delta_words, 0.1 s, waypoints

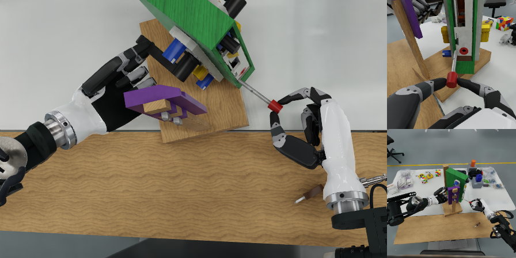R -29 721 91, -84 29 46, 51 11 85, 14, tips -4 119 202, -4 154 207, -13 120 143, -34 125 144, -52 130 146. L -198 634 174, 72 -20 67, 3 97 26, 17, tips 11 117 205, 12 155 209, 20 119 144, 41 125 145, 59 131 146. Camera 859, -21 97 8, 98 21 0

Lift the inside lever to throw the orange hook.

R right 19 down 4 away 6 cw 2 tipright 2 close 14t500499500i500500500 L left 1 away 1 tipaway 0 close 17t500499500i500501501m500500500
